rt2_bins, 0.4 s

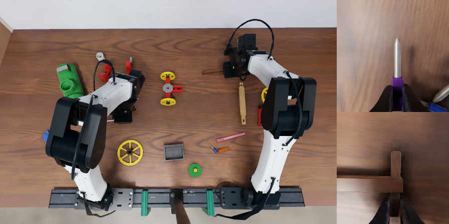R 522 -245 16, 36 5 -93, 14 -99 0, 7. L 297 230 42, -12 40 -91, 99 15 -6, 9. Camera 56 27 794, 34 0 -94, 0 -100 0

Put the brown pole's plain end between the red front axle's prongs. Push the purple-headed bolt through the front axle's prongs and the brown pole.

0 109 137 127 128 131 116 255 135 114 167 124 128 99 255
